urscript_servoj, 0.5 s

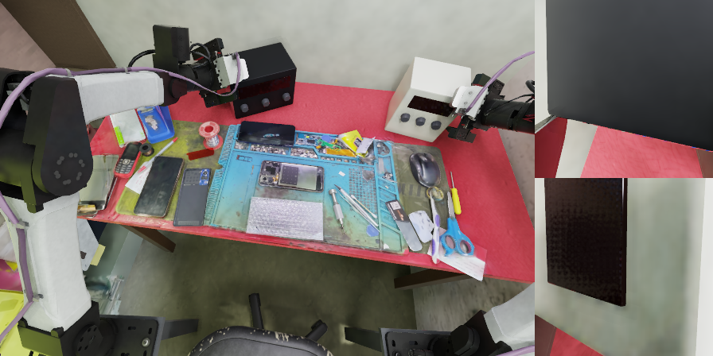R joints -25 125 87 -13 -48 -99, 532 -449 74, 70 49 -52, 68 -21 71, 87. L joints -11 133 97 5 22 66, 619 155 89, 71 -53 -47, -66 -25 -71, 87. Camera 56 -1 554, 48 3 -88, 4 -100 -1
servoj([-0.4422, 2.1802, 1.5172, -0.2305, -0.8353, -1.7244]) # right
rq_move(0) # right
servoj([-0.1956, 2.3237, 1.7004, 0.0869, 0.3902, 1.1563]) # left
rq_move(0) # left

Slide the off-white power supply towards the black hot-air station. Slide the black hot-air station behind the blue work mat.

servoj([-0.2951, 2.1985, 1.5431, -0.1979, -0.8229, -1.6777]) # right
servoj([-0.2261, 2.5171, 2.0171, -0.0717, 0.5722, 1.3096]) # left
